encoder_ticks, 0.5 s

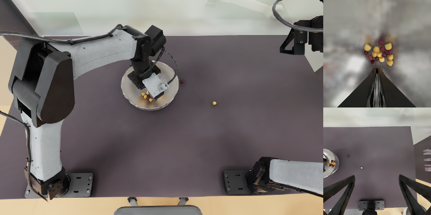R joints -14 78 99 -84 -6 -12, 279 -357 310, 47 0 -88, 0 -100 0, 98. L joints -37 124 98 -57 0 105, 353 40 47, 10 -8 -99, -61 78 -12, 8. Camera -33 -2 617, 45 -2 -89, -2 -100 1
1894,2934,3176,1093,1976,1916,98,1623,3458,3160,1404,2050,3238,8

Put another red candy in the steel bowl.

1942,2917,3099,1134,2002,1973,56,1623,3458,3160,1404,2050,3239,30
